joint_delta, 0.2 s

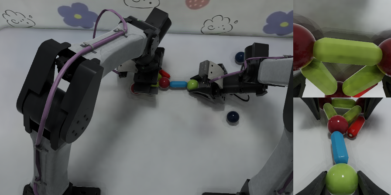R joints -6 120 56 -22 -60 -87, 337 -120 20, 13 86 -49, 99 -14 2, 35. L joints -29 125 87 -48 9 -112, 355 6 21, -1 -17 -98, 99 -12 1, 90. Camera 48 1 721, 33 3 -94, 4 -100 -2

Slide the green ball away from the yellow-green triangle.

R482506516452501464465 L502500500501505506500
